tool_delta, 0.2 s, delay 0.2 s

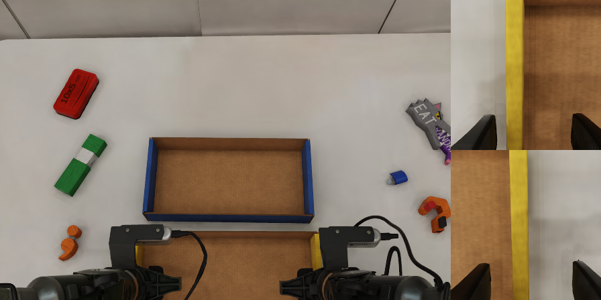R 151 815 105, 0 98 21, 100 0 1, 49. L -165 819 109, 1 98 22, 100 -2 2, 49. Camera 857, -2 92 40, 100 2 0

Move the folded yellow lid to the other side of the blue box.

R498503508499499502501 L497496503501500504501
